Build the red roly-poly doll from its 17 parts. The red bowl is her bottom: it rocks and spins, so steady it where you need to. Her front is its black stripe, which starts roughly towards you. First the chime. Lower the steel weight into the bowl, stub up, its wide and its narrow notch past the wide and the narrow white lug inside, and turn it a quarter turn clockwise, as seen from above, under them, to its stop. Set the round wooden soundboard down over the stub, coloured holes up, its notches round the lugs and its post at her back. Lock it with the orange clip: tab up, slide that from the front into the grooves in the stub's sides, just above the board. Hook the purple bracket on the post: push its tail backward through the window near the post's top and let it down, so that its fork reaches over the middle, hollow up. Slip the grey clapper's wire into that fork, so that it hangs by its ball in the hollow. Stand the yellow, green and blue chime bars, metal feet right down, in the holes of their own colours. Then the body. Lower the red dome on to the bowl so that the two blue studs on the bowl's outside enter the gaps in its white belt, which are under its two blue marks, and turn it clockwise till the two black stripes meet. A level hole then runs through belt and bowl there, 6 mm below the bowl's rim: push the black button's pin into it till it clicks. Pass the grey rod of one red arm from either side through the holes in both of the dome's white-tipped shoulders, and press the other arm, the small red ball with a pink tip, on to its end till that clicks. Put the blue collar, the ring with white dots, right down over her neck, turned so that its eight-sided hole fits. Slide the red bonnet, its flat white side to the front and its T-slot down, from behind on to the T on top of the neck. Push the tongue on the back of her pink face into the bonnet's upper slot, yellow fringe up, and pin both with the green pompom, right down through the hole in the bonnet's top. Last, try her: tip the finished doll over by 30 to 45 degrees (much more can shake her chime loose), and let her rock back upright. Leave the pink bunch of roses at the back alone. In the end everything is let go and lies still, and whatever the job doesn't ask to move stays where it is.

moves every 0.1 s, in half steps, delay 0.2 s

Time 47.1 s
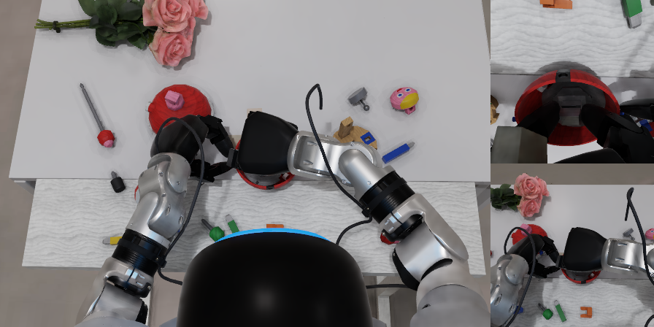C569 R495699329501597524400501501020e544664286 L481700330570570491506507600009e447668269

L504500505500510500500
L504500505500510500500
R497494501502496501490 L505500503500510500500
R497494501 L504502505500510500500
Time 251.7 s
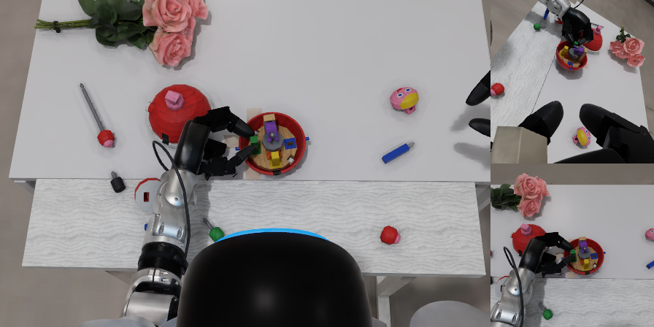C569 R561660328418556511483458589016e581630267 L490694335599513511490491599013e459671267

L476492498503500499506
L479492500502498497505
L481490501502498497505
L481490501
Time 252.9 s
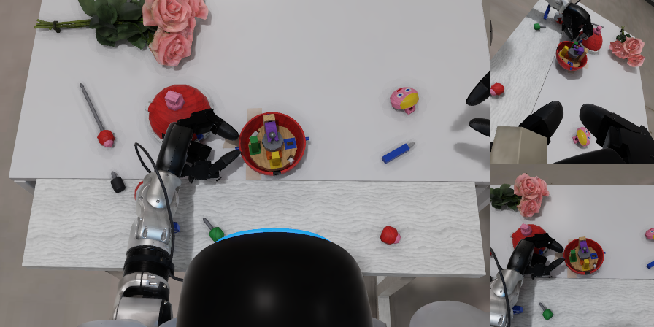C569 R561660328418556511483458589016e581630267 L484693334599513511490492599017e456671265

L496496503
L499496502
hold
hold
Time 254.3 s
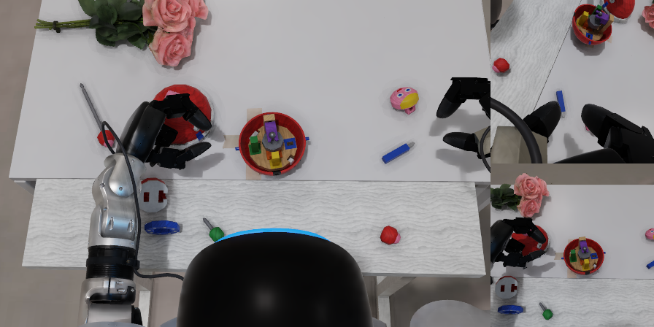C569 R555673329438578508471467590020e580631269 L473681333593536502505481598017e446669264

R471564507498496467505 L441436495505506516500
R472566505498496467505 L441434495506504517500
R473566508498494467505 L440432496507504516500
R476564507500494468505 L440430496507504516500
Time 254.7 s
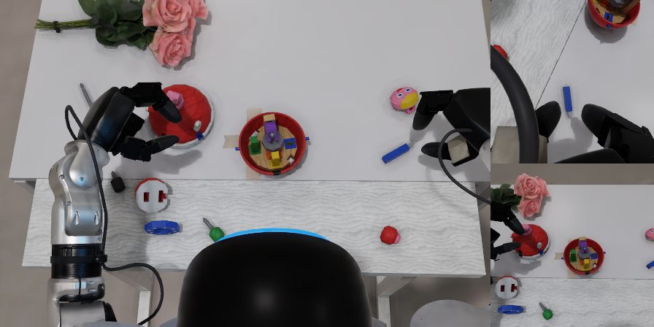C569 R551684330452588505464475590020e578634273 L463670331588548499513479597017e439665264

R476564507501494466505 L438430495507504516500
R485540506501496478505 L438430495507504516500
R495520502501498487505 L437430494509504517500
R502502501501498494505 L436430496509504517500
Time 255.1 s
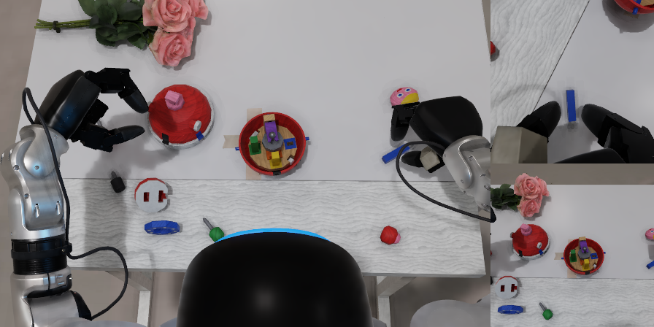C569 R546695331468595502458483589020e575639278 L454659330582557497520477595017e432659266

R497500501502498497505 L436432496508504518500
R496500500501496498505 L436430496510506519500
R495500502503496499505 L439436494510506519500
R493500501503496499505 L455454495507502513500
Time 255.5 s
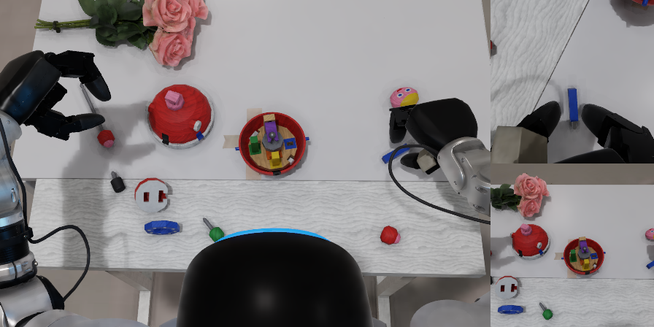C569 R547697331472596502458485589020e575640279 L445648329574567495528476593017e426652268

R495498502501498498505 L461462496506500510500
R499498502500500500505 L465464497505500507500
R498500499500500500505 L463462497507502508500
R498500499499500502505 L469468499505502507500
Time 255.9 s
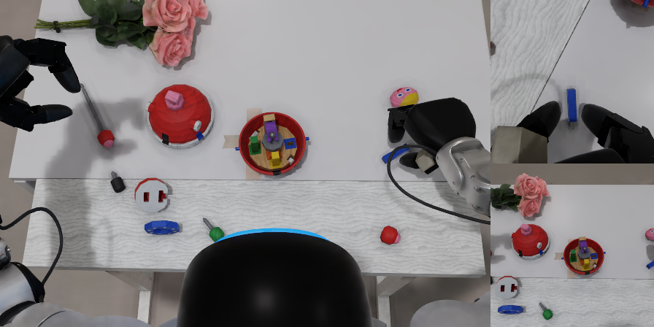C569 R546697331472596503457485589020e574640279 L438640328567574495534476591017e423645270

R500500500500500500505 L473472499505500507500
R500500500500500500505 L477478496504498505500
R500500500500500500505 L479480497503498504500
R500500500500500500505 L480480498503500502500
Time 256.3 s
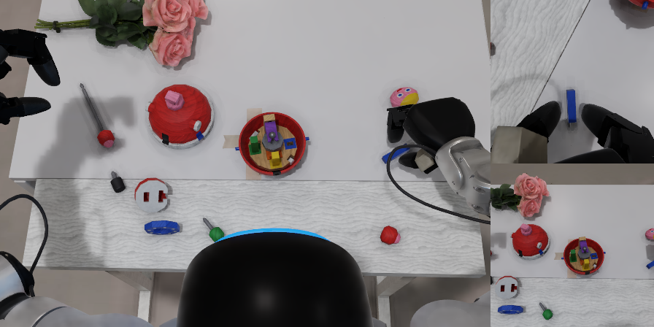C569 R546697331472596503456485589020e574640279 L434636328563578495538475589017e422641272

R500500500500500500505 L480478498505500503500
R500500500500500500505 L482482499503500504500
R500500500500500500505 L485486498
R500500500500500500505 L489490499
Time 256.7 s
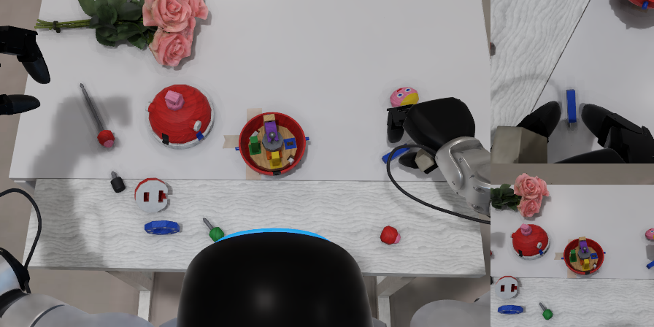C569 R546697331472596503456485589020e574640279 L432634328561579495540475588017e422639273

R500500500500500500505 L492494498
R500500500500500500505 L491494500
R500500500500500500505 L491492500
R500500500500500500505 L491492500
R500500500500500500505 L496494500
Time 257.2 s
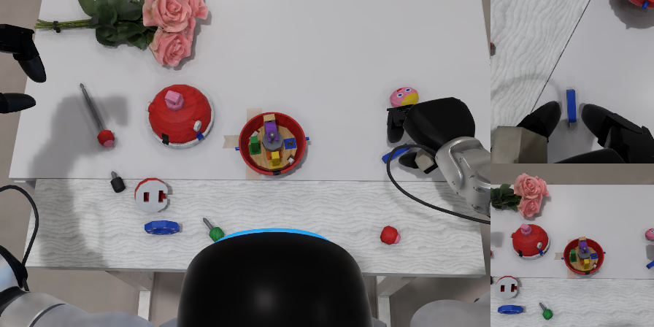C569 R546697331472596503456485589020e574640279 L432633328560580495540476588017e422638273

R500500500500500500505 L497494501
R500500500500500500505 L498496499
R500500500500500500505
R500500500500500500505
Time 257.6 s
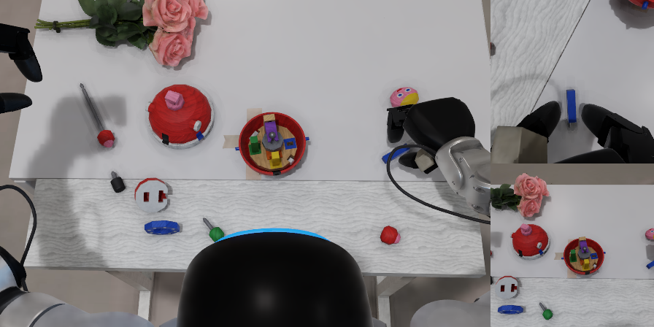C569 R546697331472596503456485589020e574640279 L431632328560580495540475588017e422638273

R500500500500500500505
R500500500500500500505
R495510502499498486505
R492520502497498473505
R489532503496496466505
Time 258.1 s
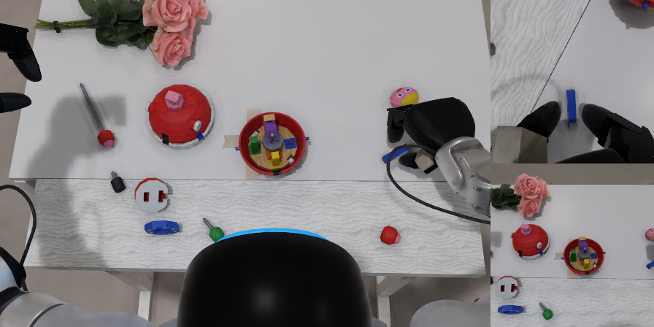C569 R546697331473596503456485589020e574640279 L431632328560580496539475589017e422638273

R495536502497498469505
R498532503499498474505
R505526503500500479505
R507522504500500484505
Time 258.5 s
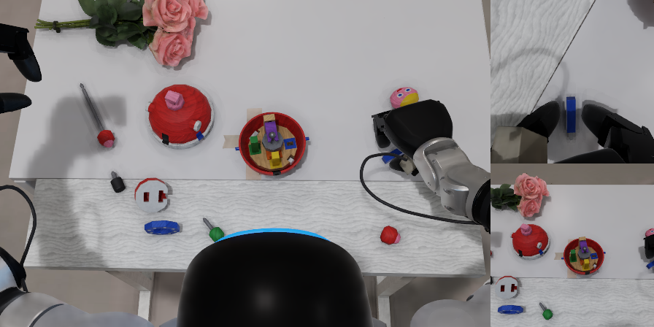C569 R543702331488599500452494588020e571642283 L431632328560580496539475589017e422638273

R505518503500500488505
R504518500500498491505
R505518498500498491505
R505518498500500491505
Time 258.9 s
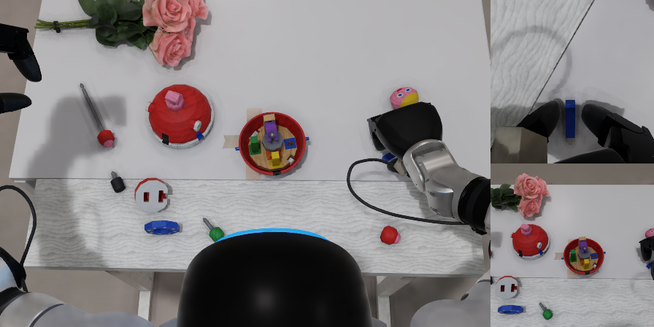C569 R543706332496600500452498587020e569644285 L431632328560580496539475589017e422638273

R504516500499500493505
R506510501501500494505
R504506500500498496505
R503504499499498497505
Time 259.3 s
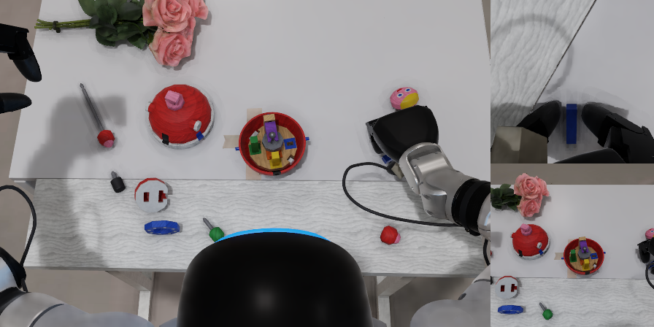C569 R543708332499600500451500587020e568646285 L431632328560580496539475589017e422638273

R503504499499500497505
R501502498501500498505
R501502498501500498505
R501502498500498500505
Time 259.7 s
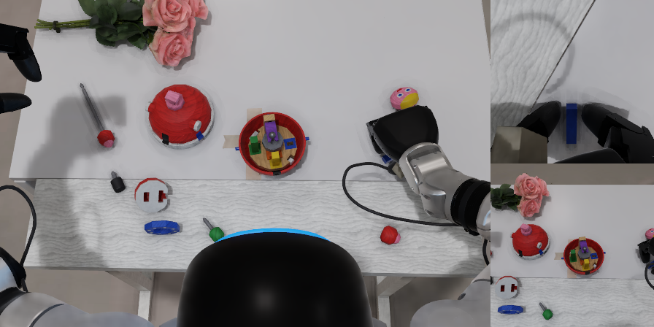C569 R544708332500600500451500587020e567646285 L431632328560580496539475589017e422638273

R501500498500498500505
R500500500500500500505
R502500501501500498505
R503500502501500498489
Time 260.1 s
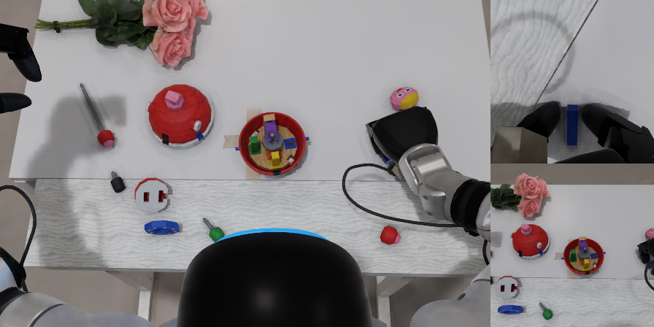C569 R543709332501600500451501587020e567646285 L431632328560580496539475589017e422638273

R499504502500500500489
R499504502500500500481
R499504502500500500484
R500504500499500502491
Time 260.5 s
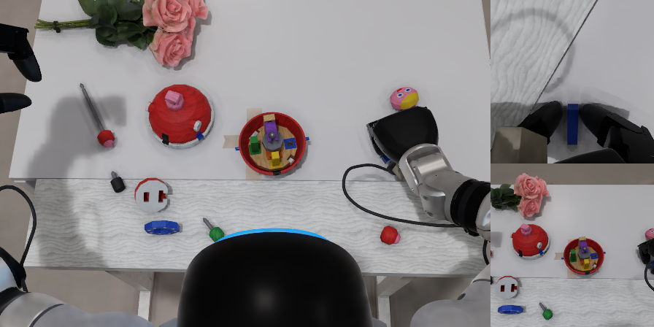C569 R544709332501600500451501587014e567646285 L431632328560580496539475589017e422638273

R498502499499500502494
R498502499499500502494
R498502499498500499494
hold
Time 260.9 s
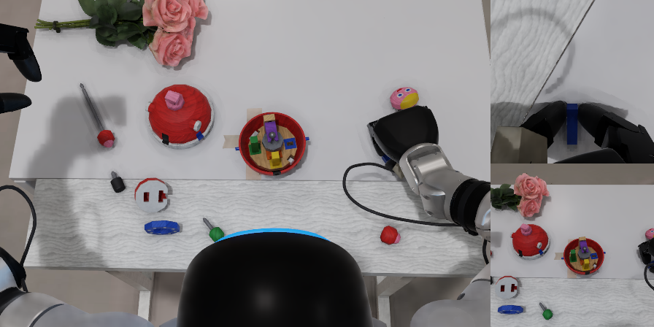C569 R544709332501600500451500587010e567646285 L431632328560580496539475589017e422638273

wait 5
R497494498494502515494
R497484498489506528494
R491476500487508541494
R487470502486508545494
R479466504486508545494
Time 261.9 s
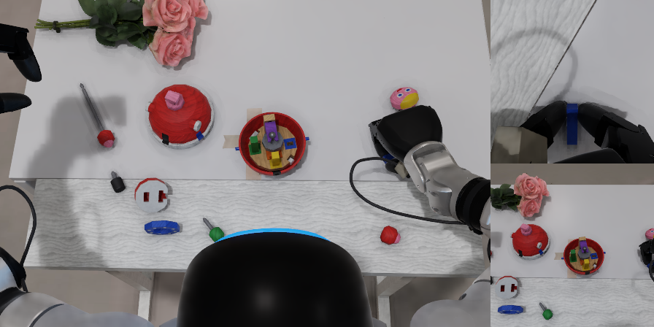C569 R544708332493600496452500588009e568646285 L431632328560580496539475589017e422638273

R474464506486510545494
R463460509487510543494
R457456511487510543494
R450454511487510543494
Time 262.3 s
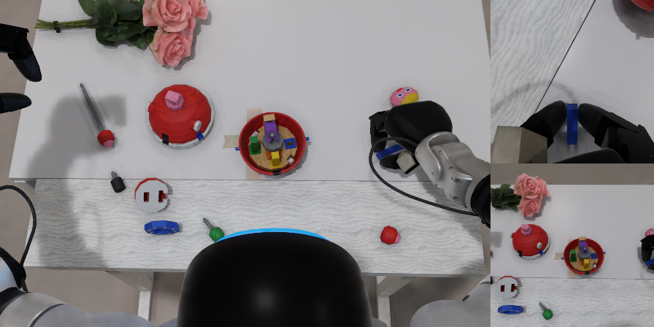C569 R540703332468594488456496590009e570645283 L431632328560580496539475589017e422638273

R443452512486510545494
R436450512488510546494
R430450511488508546494
R427450512488508546494
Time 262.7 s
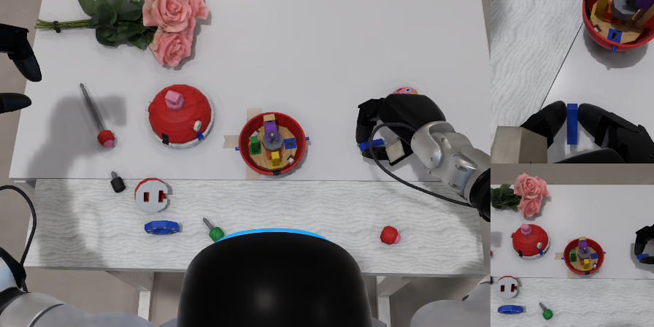C569 R532697333446583484463494593009e569645284 L431632328560580496539475589017e422638273

R427452512485508547494
R432454510485508547494
R439458512487508543494
R462468511492508530494
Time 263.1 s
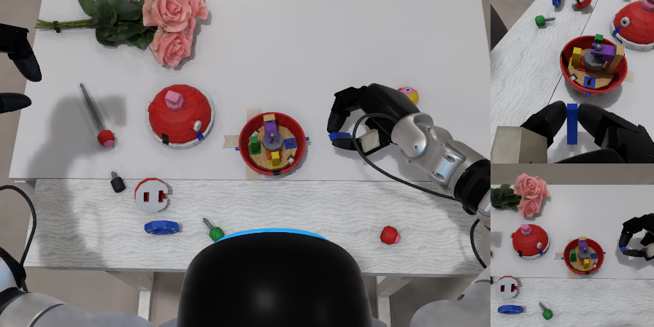C569 R520690334427565480468493595009e567647286 L431632328560580496539475589017e422638273

R466472511492508530494
R468476508491506529494
R468478508492506530494
R473480508492506530494
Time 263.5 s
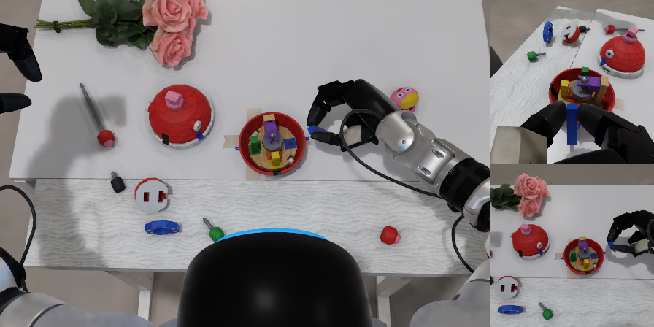C569 R512686335415549480473494596009e564649287 L431632328560580496539475589017e422638273

R476482507491506532494
R478482506492504530494
R484486507492506535494
R484492507489508540494
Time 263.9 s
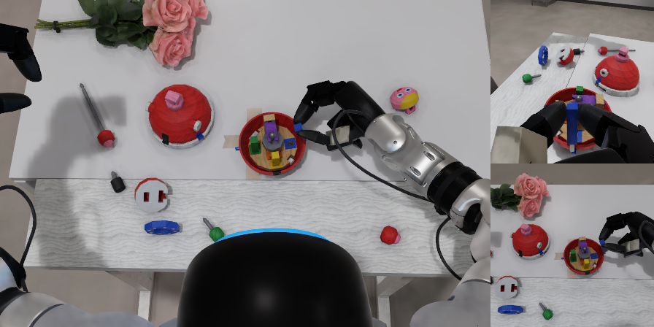C569 R507685336408534480477496597009e561653287 L431632328560580496539475589017e422638273

R489498508489508544494
R495500509489510544494
R501496507494508531494
R503490506497504517494
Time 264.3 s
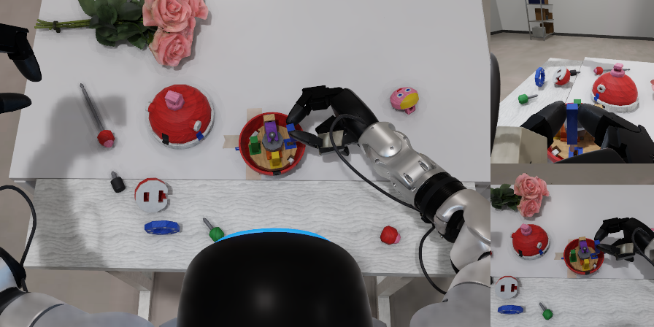C569 R505686336402512482482500598009e557658286 L431632328560580496539475589017e422638273

R500488504501500507494
R496490503
R496490503
R496490503
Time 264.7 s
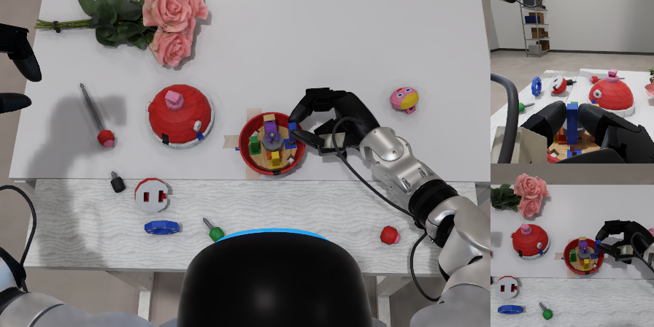C569 R505686336401504484484501599009e555660285 L431632328560580496539475589017e422638273

R496490503
R497492501
R497496501
hold
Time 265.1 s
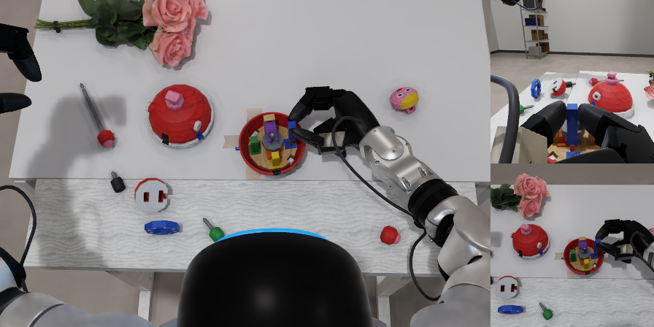C569 R505686337401502485485500599009e555660285 L431632328560580496539475589017e422638273

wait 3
R502500501502502501494
R501500503503502502494
R501506503
R500516500
